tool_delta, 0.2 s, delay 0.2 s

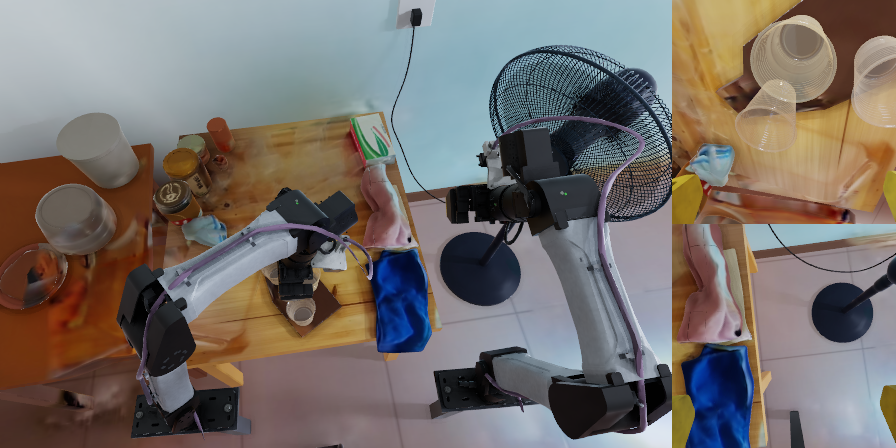R 258 650 401, -5 86 51, 100 1 8, 94. L -106 766 332, -24 96 16, 11 19 -98, 93. Camera 903, -2 87 49, 100 2 0

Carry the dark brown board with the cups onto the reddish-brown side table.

R500500500500500500501 L487472510475499420501
